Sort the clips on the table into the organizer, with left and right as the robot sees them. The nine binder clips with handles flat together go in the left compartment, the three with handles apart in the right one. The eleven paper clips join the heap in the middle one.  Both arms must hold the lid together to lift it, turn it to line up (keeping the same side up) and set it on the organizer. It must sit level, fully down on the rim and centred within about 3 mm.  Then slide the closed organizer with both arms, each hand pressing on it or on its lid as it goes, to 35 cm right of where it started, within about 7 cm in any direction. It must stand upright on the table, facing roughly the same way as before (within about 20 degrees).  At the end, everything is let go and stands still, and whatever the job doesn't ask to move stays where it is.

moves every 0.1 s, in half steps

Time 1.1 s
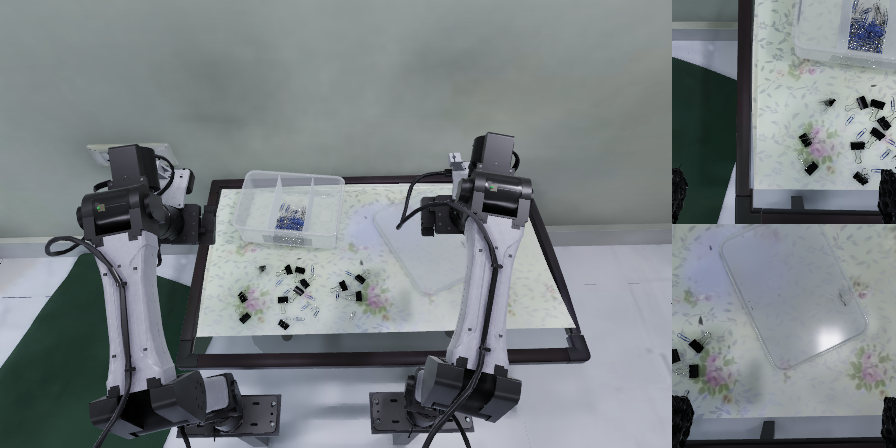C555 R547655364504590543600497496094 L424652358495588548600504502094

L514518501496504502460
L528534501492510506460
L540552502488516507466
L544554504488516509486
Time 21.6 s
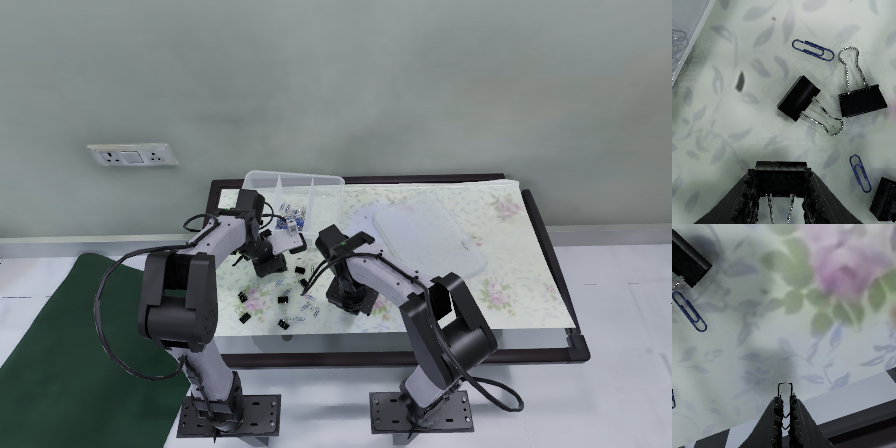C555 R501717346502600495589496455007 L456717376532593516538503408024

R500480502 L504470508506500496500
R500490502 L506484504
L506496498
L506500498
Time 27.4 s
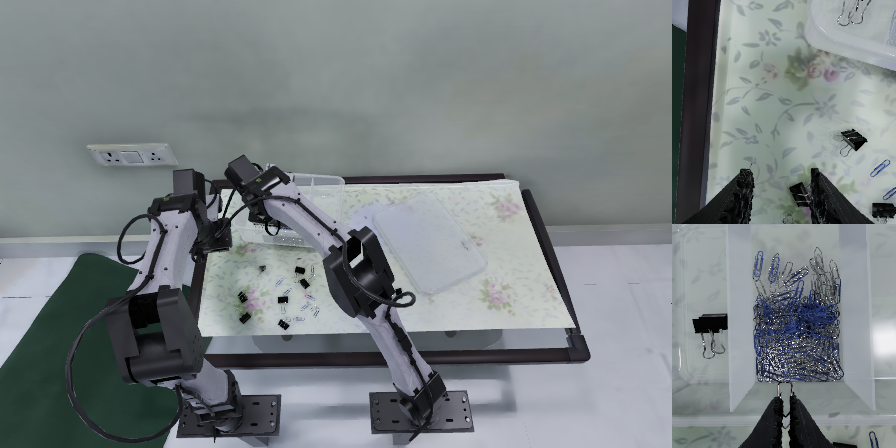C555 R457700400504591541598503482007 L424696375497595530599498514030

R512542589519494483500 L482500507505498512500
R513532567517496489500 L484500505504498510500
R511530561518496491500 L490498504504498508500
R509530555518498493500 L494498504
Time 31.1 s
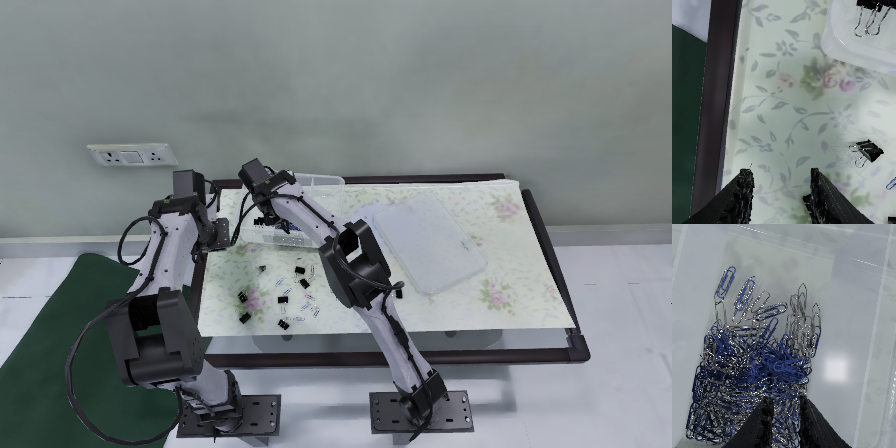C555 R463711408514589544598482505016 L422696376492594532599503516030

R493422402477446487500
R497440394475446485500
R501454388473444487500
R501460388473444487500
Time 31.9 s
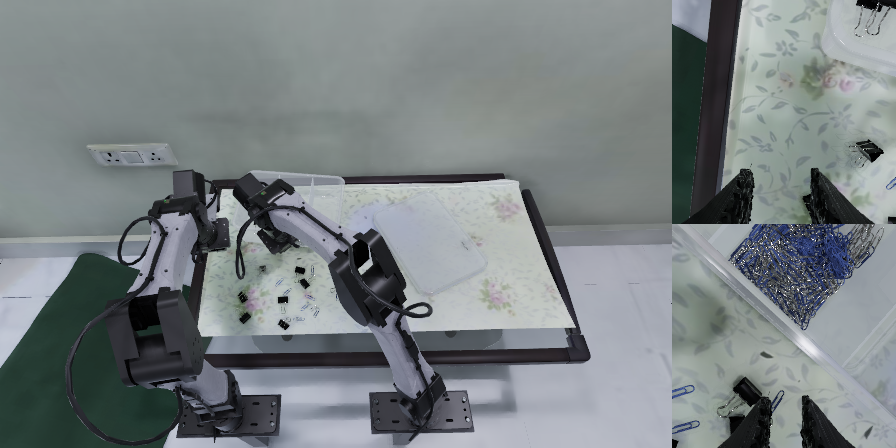C555 R465705383512595530577472557018 L422696376492594532599503516030

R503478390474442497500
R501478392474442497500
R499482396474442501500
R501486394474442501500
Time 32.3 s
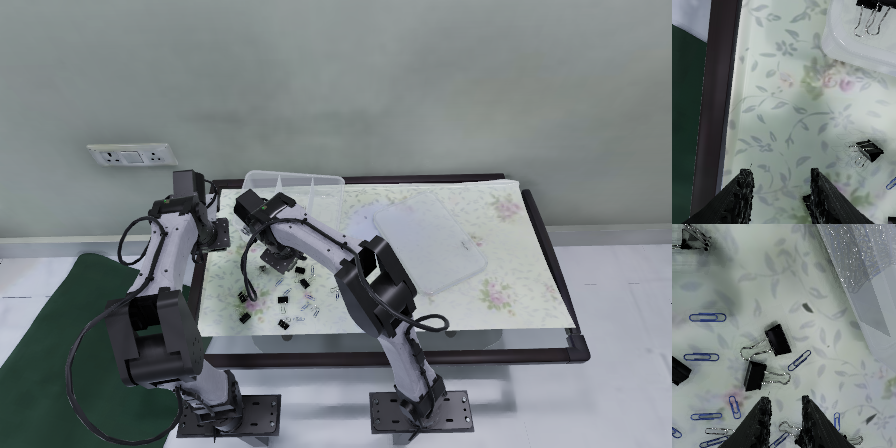C555 R467707371511597523557475578018 L422696376492594532599503516030

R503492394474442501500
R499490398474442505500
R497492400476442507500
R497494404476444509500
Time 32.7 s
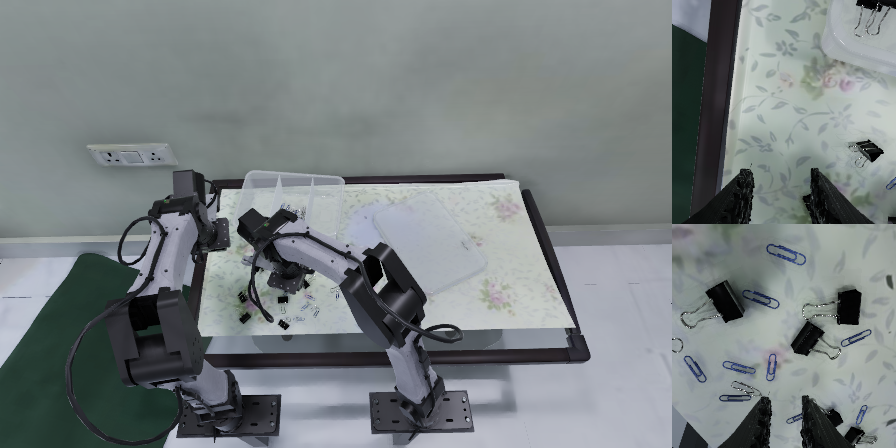C555 R470711358511598515533482593018 L422696376492594532599503516030

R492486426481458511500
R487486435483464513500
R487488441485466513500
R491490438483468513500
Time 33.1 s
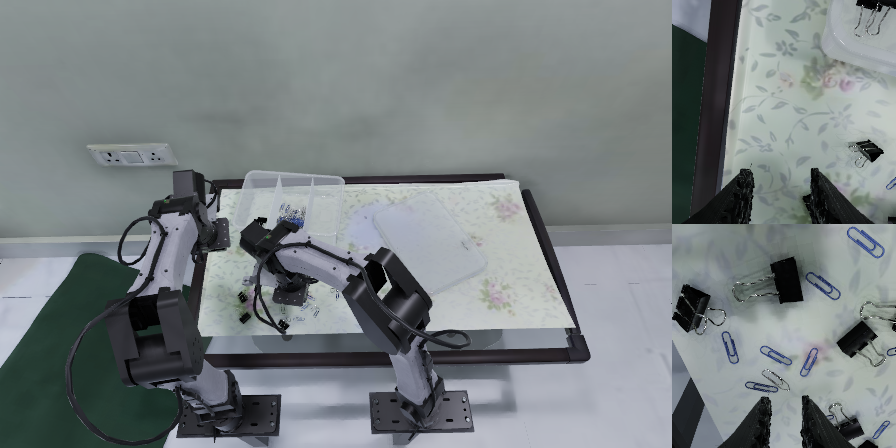C555 R471714351510599510516489598018 L422696376492594532599503516030

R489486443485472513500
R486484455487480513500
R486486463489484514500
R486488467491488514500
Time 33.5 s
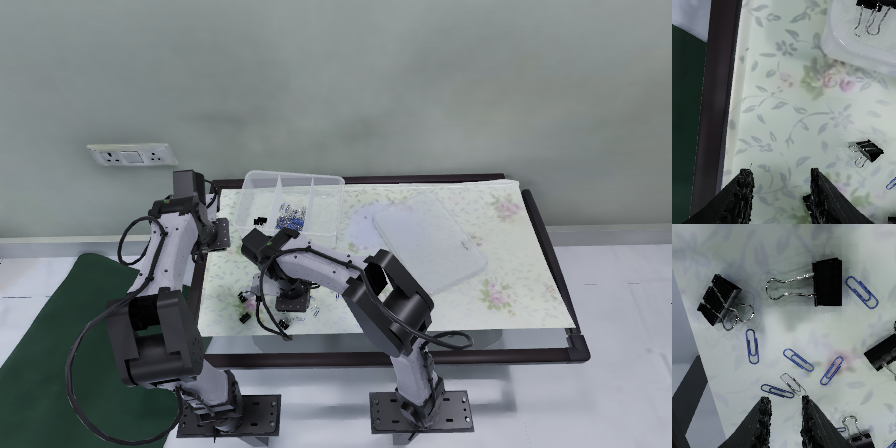C555 R471717349509599508507492599018 L422696376492594532599503516030

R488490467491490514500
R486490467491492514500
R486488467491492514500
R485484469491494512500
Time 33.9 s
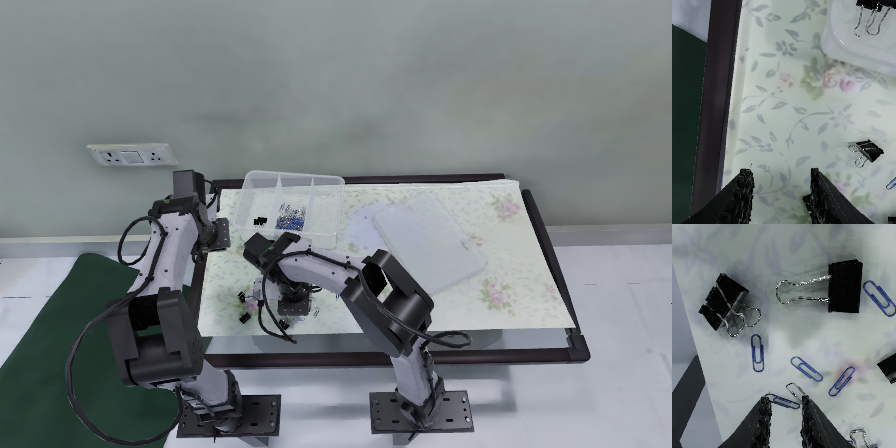C555 R472720348508599507505493600018 L422696376492594532599503516030

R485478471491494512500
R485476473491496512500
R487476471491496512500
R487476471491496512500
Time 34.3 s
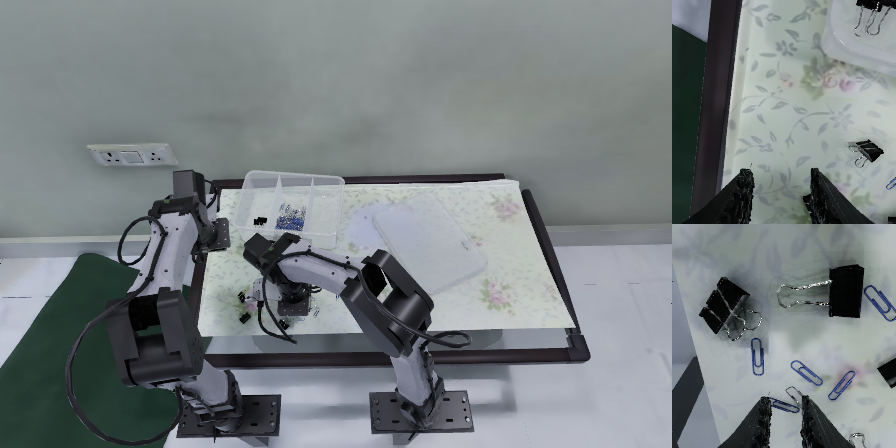C555 R471720348507599507504493600018 L422696376492594532599503516030

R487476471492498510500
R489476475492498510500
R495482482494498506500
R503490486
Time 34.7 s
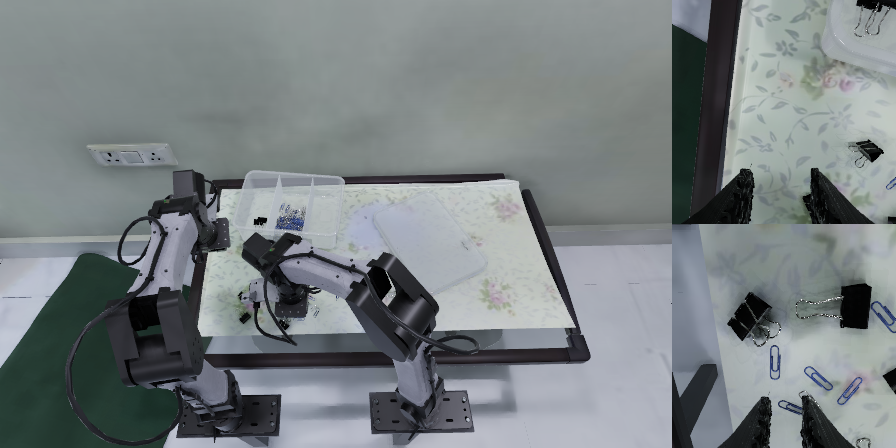C555 R469717345502600505503495600018 L422696376492594532599503516030

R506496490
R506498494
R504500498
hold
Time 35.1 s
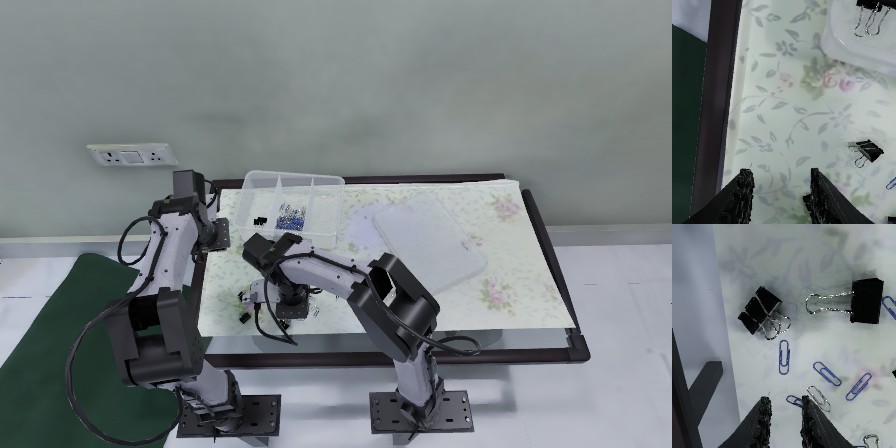C555 R470717344503600503503497600018 L422696376492594532599503516030

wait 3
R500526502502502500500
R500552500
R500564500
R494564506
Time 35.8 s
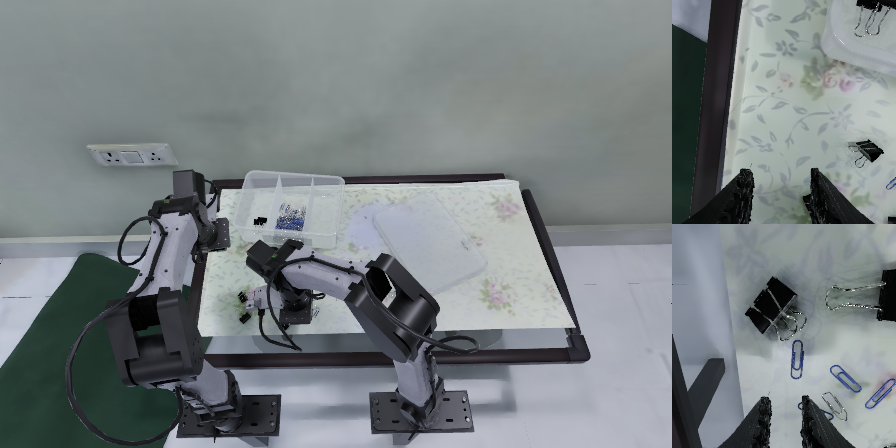C555 R472721342504600502502498600018 L422696376492594532599503516030

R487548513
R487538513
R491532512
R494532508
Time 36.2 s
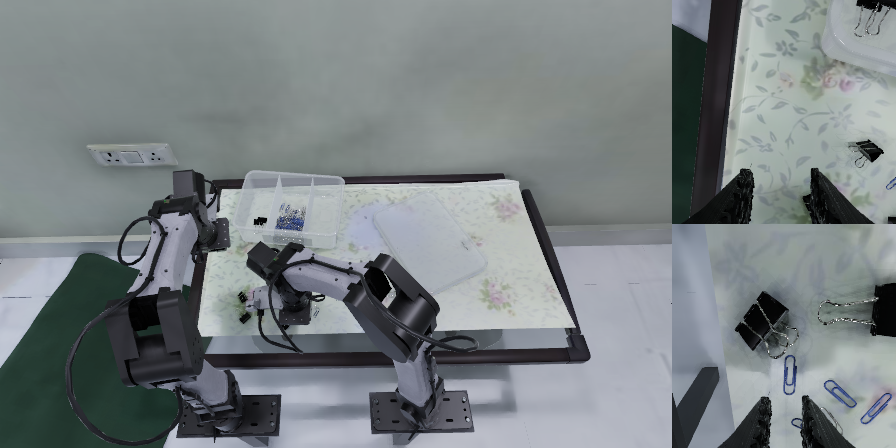C555 R470723343501600504502496600018 L422696376492594532599503516030

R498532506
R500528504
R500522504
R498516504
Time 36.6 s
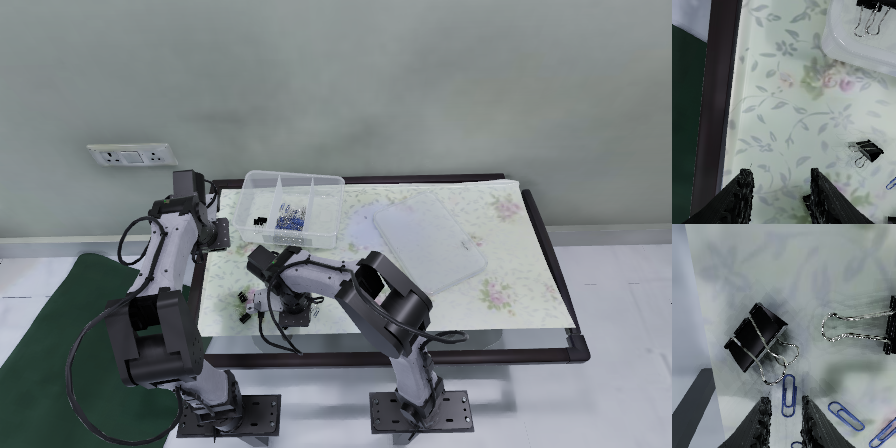C555 R470727344502600504502496600018 L422696376492594532599503516030

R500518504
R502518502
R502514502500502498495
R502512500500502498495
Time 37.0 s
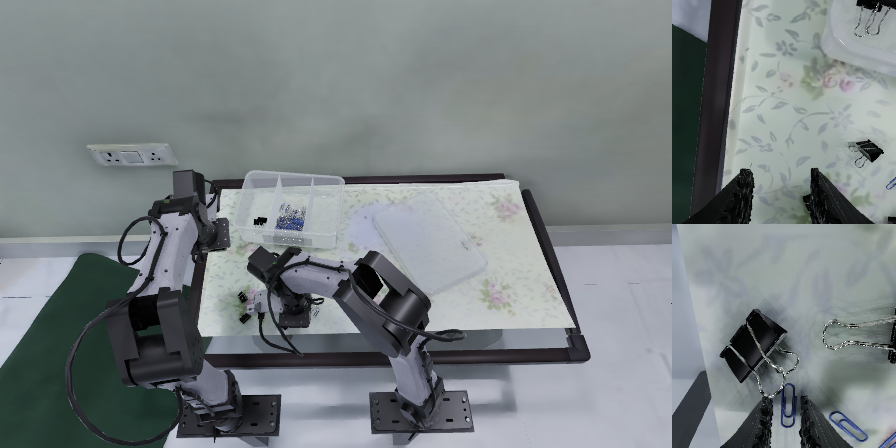C555 R470728343502600503503497600015 L422696376492594532599503516030

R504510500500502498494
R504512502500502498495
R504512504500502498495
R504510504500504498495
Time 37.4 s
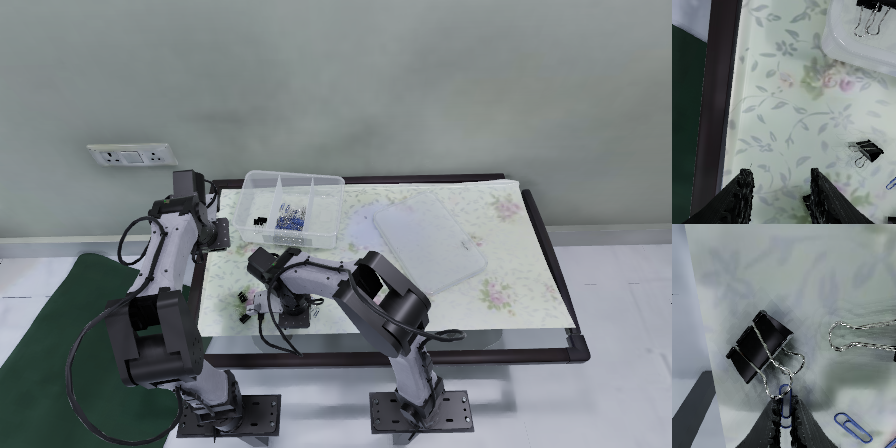C555 R470728343502600503503497600007 L422696376492594532599503516030

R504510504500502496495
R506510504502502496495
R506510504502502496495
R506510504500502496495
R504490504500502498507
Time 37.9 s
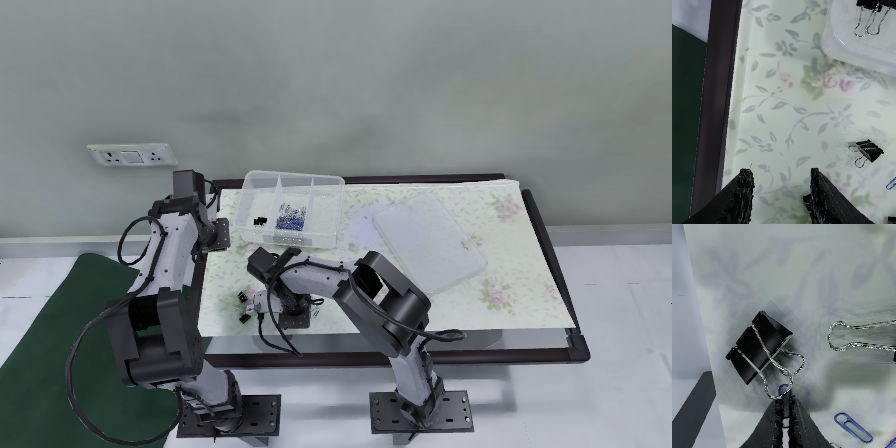C555 R470728343502600503503497600006 L422696376492594532599503516030

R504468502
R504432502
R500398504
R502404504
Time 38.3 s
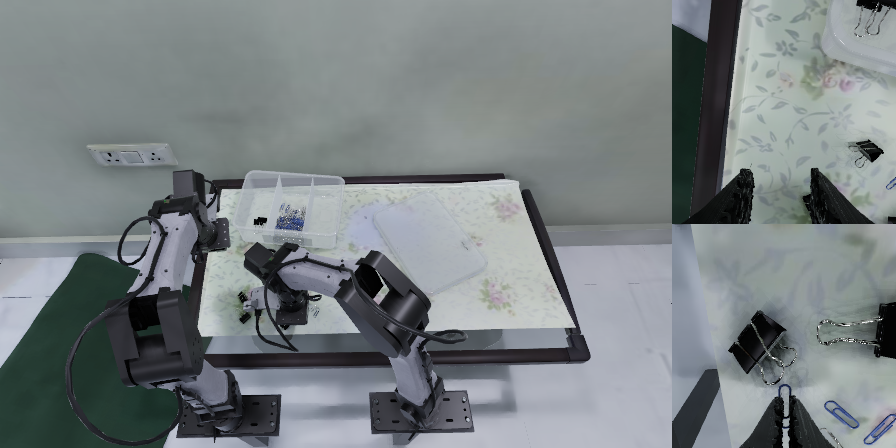C555 R468724344502600503503497600006 L422696376492594532599503516030

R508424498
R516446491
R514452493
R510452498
